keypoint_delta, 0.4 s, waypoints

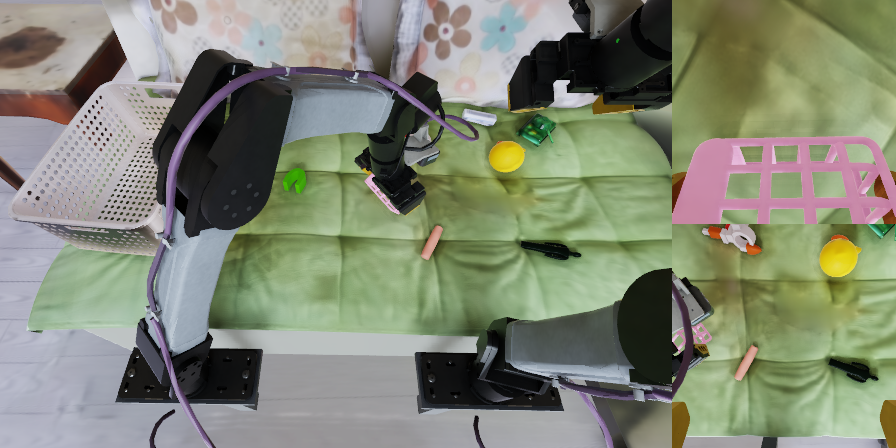R 284 259 356, 1 89 45, 100 0 -2, 93. L 107 504 421, 19 96 19, 56 6 -83, 87. Camera 570, 0 83 55, 100 0 0

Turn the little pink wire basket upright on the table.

L495508478416501471444514391
